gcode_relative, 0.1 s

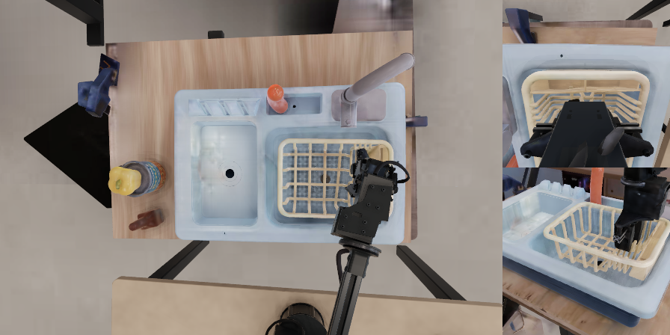R 301 -97 66, -1 -1 -100, -100 1 1, 17. Camera 349 -6 739, -4 13 -99, -2 -99 -13

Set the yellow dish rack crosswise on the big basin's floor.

G91 G1 X-0.7 Y0.2 Z-6.4 A0.1 B0.2 C0.0 S0.0
